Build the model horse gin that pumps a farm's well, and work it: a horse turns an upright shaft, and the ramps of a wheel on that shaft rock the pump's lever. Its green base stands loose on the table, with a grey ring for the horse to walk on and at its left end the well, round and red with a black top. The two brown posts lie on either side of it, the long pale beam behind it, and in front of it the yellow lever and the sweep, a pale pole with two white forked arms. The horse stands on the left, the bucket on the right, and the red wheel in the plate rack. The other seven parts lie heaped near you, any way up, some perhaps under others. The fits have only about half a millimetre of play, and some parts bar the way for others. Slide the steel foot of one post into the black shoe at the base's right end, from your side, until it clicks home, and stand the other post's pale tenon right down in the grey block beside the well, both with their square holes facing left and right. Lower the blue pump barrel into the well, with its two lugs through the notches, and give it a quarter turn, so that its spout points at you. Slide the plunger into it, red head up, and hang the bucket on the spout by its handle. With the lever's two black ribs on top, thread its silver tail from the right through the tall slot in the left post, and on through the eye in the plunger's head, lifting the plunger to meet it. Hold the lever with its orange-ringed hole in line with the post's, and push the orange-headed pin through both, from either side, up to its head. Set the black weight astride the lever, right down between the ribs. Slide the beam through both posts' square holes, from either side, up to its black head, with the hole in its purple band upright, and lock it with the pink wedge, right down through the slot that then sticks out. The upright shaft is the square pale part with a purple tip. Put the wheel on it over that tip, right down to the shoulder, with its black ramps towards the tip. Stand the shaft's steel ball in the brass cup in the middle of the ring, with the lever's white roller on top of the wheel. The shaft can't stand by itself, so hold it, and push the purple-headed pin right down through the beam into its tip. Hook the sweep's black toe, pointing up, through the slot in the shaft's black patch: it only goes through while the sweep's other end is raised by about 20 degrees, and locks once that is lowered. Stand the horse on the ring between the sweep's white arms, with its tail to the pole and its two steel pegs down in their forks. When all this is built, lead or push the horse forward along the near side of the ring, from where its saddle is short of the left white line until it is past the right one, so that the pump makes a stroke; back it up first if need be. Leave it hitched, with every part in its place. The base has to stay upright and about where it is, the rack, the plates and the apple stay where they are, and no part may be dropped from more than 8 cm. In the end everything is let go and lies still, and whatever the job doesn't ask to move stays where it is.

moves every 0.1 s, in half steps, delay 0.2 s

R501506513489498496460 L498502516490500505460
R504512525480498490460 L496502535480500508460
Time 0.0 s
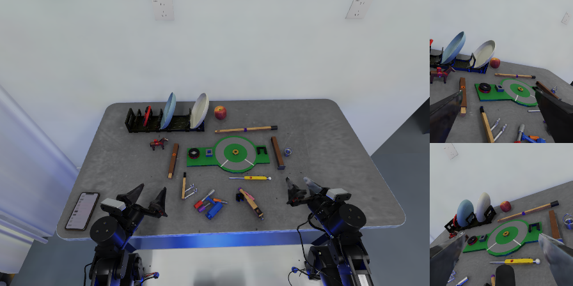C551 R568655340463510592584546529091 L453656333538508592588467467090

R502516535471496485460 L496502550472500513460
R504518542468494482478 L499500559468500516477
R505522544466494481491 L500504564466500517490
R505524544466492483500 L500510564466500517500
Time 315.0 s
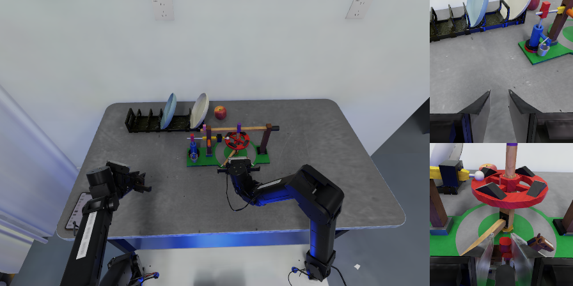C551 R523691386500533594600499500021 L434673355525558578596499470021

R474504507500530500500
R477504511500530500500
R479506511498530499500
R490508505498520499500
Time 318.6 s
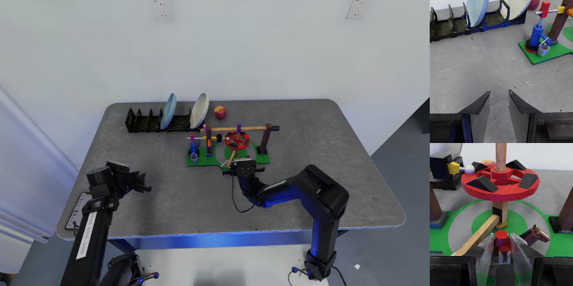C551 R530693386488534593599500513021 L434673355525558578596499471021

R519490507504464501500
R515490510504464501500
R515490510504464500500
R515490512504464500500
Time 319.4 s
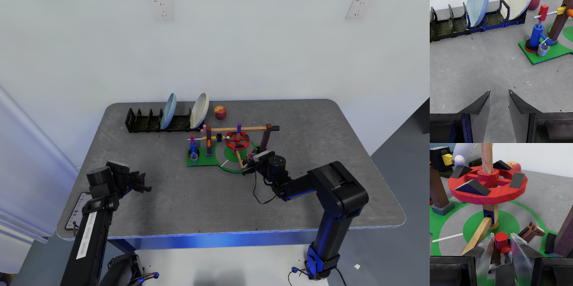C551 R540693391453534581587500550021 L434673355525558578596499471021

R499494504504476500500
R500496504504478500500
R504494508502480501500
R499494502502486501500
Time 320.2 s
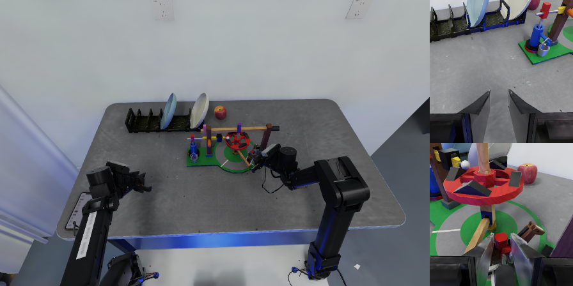C551 R543693395437534570575501567021 L434673355525558578596499471021

R495494496502492501500
R495494496504494501500
R495492496504494501500
R497490497504496501500
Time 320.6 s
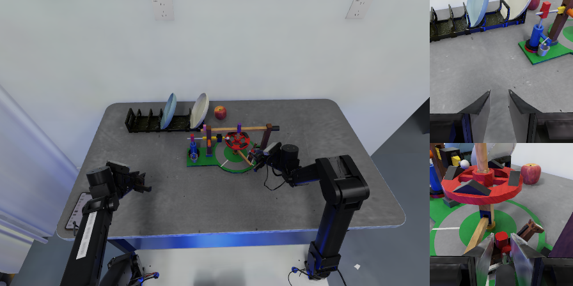C551 R543693396435535568572501569021 L434673355525558578596499471021

R499492497
R498492499
R498496499
hold
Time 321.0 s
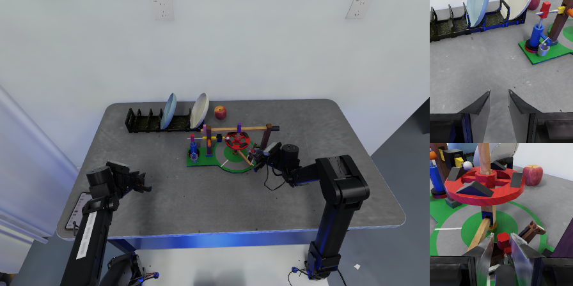C551 R543693395434534567571500570021 L434673355525558578596499471021

hold
hold
R514488486500500500508
R525480473500500500508
R537472464
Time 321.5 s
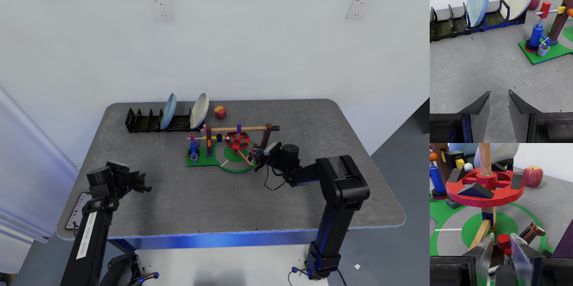C551 R543692394434533567571500570024 L434673355525558578596499471021

R539472459
R545466455
R548462452
R548460450
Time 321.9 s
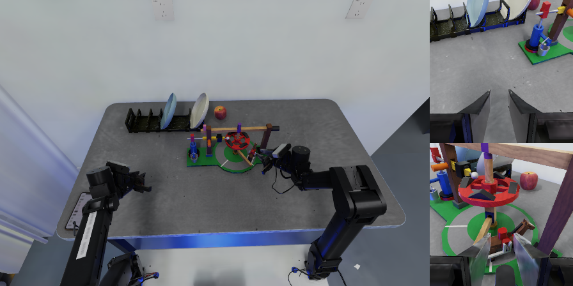C551 R551684387434532568571499570028 L434673355525558578596499471021

R544462450
R524482469
R507500486
R502510494
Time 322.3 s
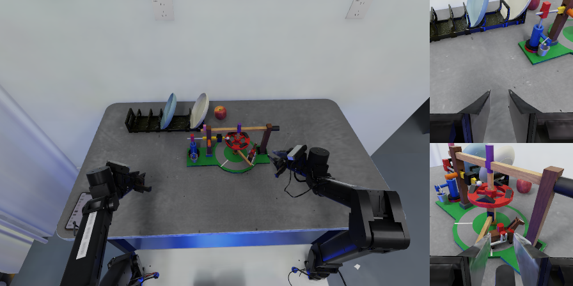C551 R559676379434532568571498570028 L434673355525558578596499471021

R501504498
hold
hold
hold
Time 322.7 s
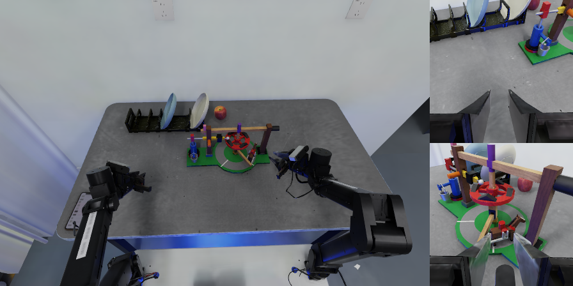C551 R559677379434533567571500570028 L434673355525558578596499471021

hold
hold
hold
hold
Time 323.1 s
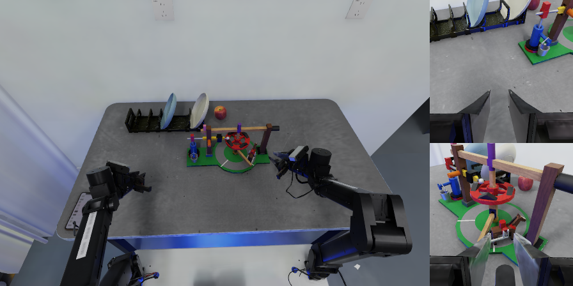C551 R559677379434533567571500570028 L434673355525558578596499471021

hold
hold
hold
hold
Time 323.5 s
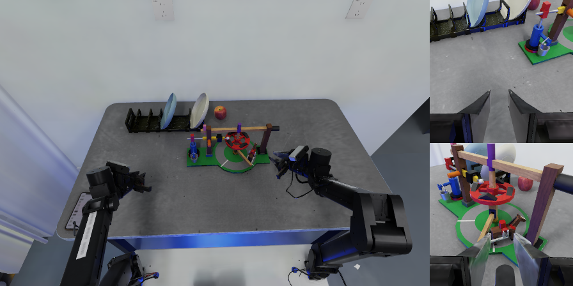C551 R559677379434533567571500570028 L434673355525558578596499471021

hold
hold
hold
hold
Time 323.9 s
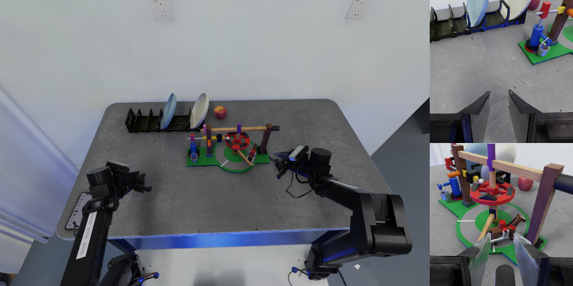C551 R559677379434533567571500570028 L434673355525558578596499471021

hold
